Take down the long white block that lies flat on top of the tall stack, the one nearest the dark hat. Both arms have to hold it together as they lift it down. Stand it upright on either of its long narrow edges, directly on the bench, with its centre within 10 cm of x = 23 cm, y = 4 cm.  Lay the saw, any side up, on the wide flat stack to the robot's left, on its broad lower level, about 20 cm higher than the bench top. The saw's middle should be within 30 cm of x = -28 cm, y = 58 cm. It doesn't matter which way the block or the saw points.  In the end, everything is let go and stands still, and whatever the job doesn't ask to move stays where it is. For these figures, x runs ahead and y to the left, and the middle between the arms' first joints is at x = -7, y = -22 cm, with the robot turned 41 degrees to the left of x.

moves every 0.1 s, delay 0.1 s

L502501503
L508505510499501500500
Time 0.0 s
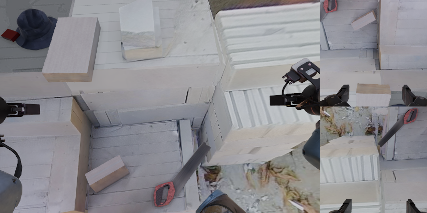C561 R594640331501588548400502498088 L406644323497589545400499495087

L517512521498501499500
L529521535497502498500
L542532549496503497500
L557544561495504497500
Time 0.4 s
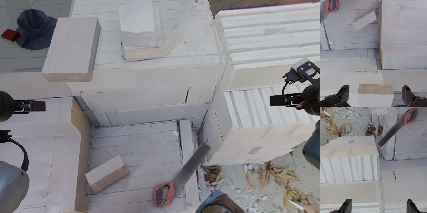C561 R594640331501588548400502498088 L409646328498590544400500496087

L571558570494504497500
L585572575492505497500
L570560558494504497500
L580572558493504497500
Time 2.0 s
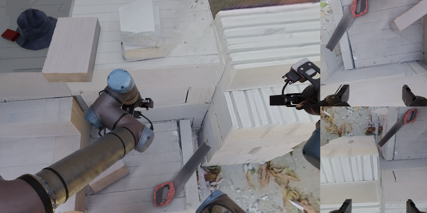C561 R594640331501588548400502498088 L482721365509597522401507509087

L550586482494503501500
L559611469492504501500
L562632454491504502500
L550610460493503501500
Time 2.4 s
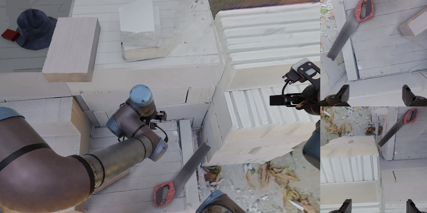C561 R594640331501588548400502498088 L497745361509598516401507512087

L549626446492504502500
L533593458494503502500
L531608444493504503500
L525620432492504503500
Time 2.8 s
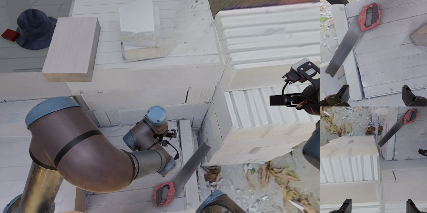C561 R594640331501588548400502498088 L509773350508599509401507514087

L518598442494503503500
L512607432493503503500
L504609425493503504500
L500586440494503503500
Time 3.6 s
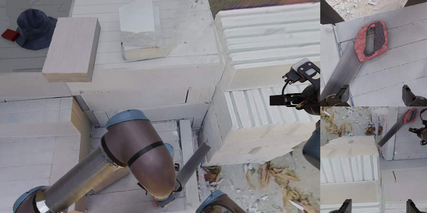C561 R594640331501588548400502498088 L513820319503600498402503519087

L475570439496502504500
L476556450496502503500
L481540463497501503500
L487525476
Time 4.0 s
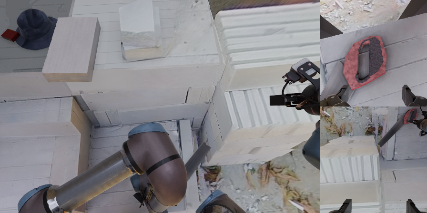C561 R594640331501588548400502498088 L508838305500600494402501521087

L492515486
L495508493
L497504496
L499502498
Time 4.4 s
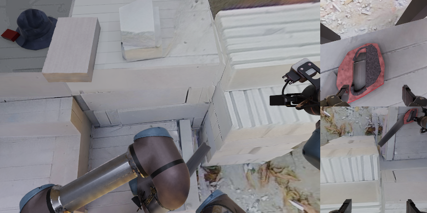C561 R594640331501588548400502498088 L506842300498600493402500521087

hold
hold
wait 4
L500506500500501500479
L500512499500501500479
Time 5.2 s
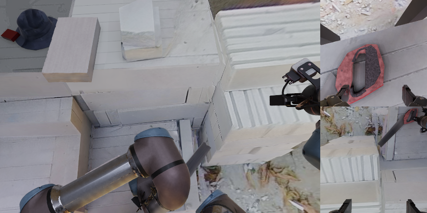C561 R594640331501588548400502498088 L505843300498600493402500521087

L500517498500502500479
L500521497
L500523497500502500491
L500520498
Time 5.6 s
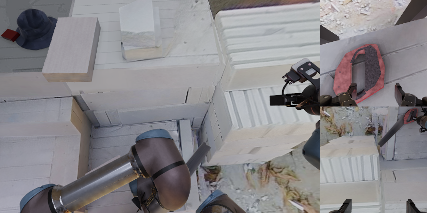C561 R594640331501588548400502498088 L505846299498600493403500522066

L500520498
L500519498500502499500
L500519498
L500519498
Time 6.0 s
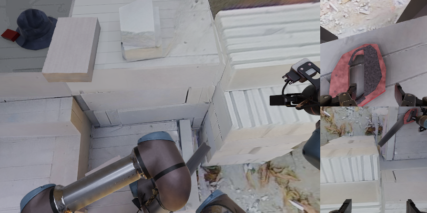C561 R594640331501588548400502498088 L505851299498600493403500523066

L500518498
L500517499
L500515499
L500513499
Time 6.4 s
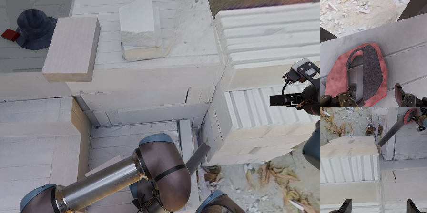C561 R594640331501588548400502498088 L505856298499600493403500524066

L500512499
L500511499
L500510499
L500509500
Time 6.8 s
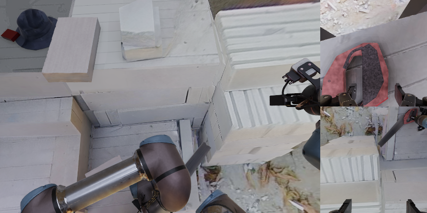C561 R594640331501588548400502498088 L505859298499600493403500524066

L500508500
L500507500
L501506500
L501506500
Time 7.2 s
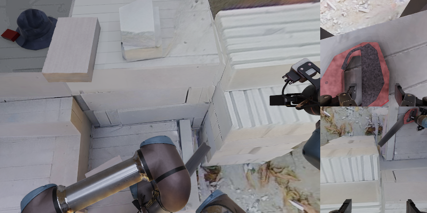C561 R594640331501588548400502498088 L505861298499600493403500524066

L501505500
L500505500
L500505500
L500504500
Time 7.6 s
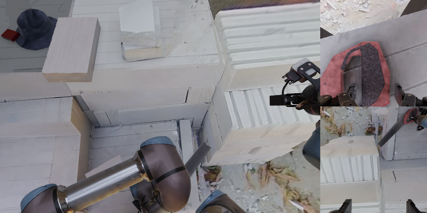C561 R594640331501588548400502498088 L505862298499600493403500524066

L500504500
L500504500
L500504500
L500504500
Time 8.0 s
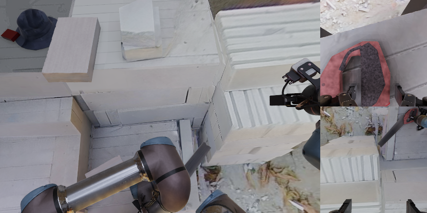C561 R594640331501588548400502498088 L505863298499600493403500524066

L500504500
L501504500
L501504500
L501503500
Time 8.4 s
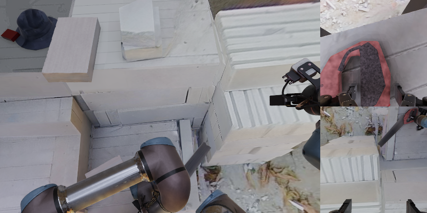C561 R594640331501588548400502498088 L505864298499600493403500524066

hold
hold
hold
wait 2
L500500500500501500460
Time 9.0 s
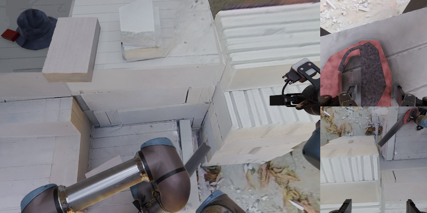C561 R594640331501588548400502498088 L505865298499600493403501524066

L500500500500501500460
L500500500500501500460
hold
L499500500500500501460
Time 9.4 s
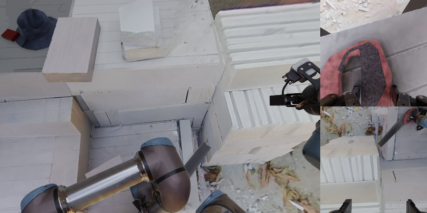C561 R594640331501588548400502498088 L505865298499600493403501525052

L500500500500500500460
L500500500501500500460
L500500500501500500460
hold
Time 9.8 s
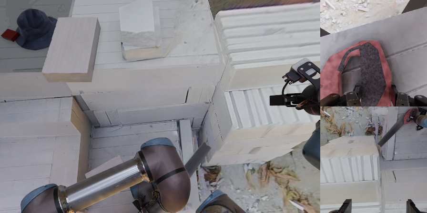C561 R594640331501588548400502498088 L505865298498600493403500525050

hold
hold
hold
L497490500
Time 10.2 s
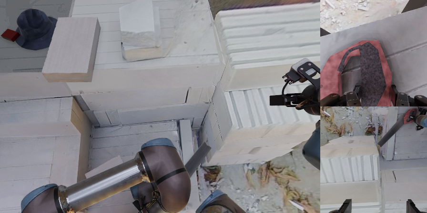C561 R594640331501588548400502498088 L505865298499600494403500526050

L496480500
L491464500
L489450502
L482438503
L476429503
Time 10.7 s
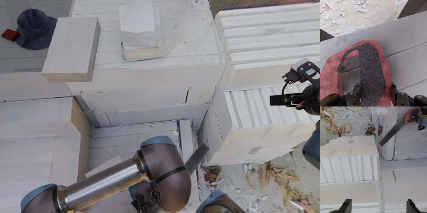C561 R594640331501588548400502498088 L503858298498600493403500526051

L471423503
L467420504
L465419504
L463419504
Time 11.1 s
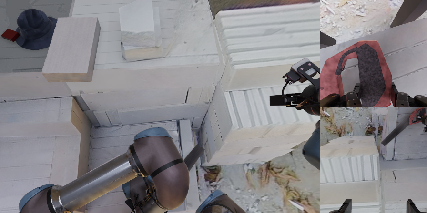C561 R594640331501588548400502498088 L497840298498600493403500526050

L462419504
L461419504
L460420503
L459420503
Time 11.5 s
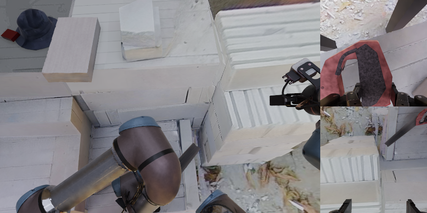C561 R594640331501588548400502498088 L488821299498600493403500526050

L458420503
L458421503
L457421503
L457421503
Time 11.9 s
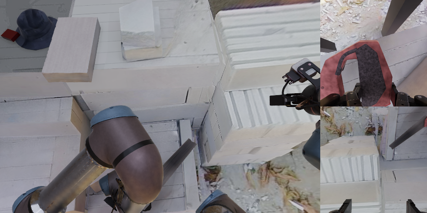C561 R594640331501588548400502498088 L478802300498600493403500526050

L456422503
L456422503
L456422503
L456422502500499500490
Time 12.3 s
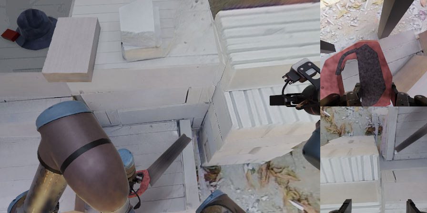C561 R594640331501588548400502498088 L468783301498600493403500526050

L466441501
L476460501
L486478500
L492489500
